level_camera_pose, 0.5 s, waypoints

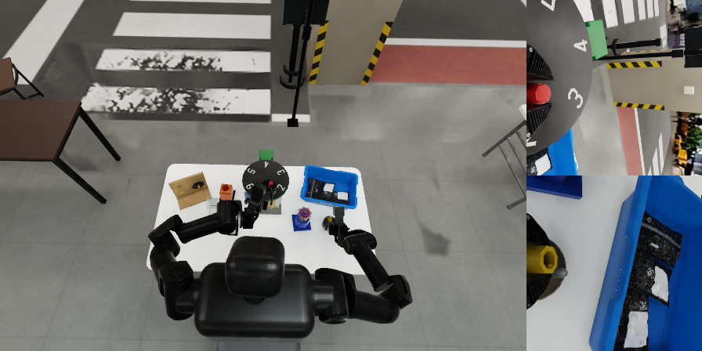R 372 1406 541, -5 79 61, 100 0 7, 25. L 48 1127 615, 41 34 85, 90 -1 -43, 23. Camera 1473, 1 86 51, 100 -1 0
R593852385495579561600500507025 L512782404541534585590499457023

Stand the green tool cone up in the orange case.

R593844384495579561600500507037 L511779401542535584590499456048
